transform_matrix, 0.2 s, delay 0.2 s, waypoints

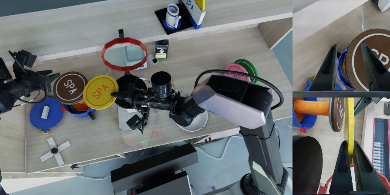R 394 26 204, 48 85 -20, 9 18 98, 6. L 553 211 191, 54 -61 -58, -68 -72 13, 32. Camera 140 0 792, 34 -12 -93, -32 -95 0
right matrix: -0.872 0.092 0.481 0.394 0.490 0.182 0.853 0.026 -0.010 0.979 -0.204 0.204; gripper: 0.006
left matrix: 0.497 -0.683 0.535 0.553 -0.330 -0.719 -0.612 0.211 0.803 0.127 -0.582 0.191; gripper: 0.032

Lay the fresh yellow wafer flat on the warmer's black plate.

right matrix: -0.911 0.058 0.408 0.389 0.412 0.139 0.900 -0.034 -0.005 0.989 -0.151 0.200; gripper: 0.002
left matrix: 0.488 -0.686 0.540 0.553 -0.338 -0.719 -0.608 0.211 0.805 0.114 -0.582 0.191; gripper: 0.033
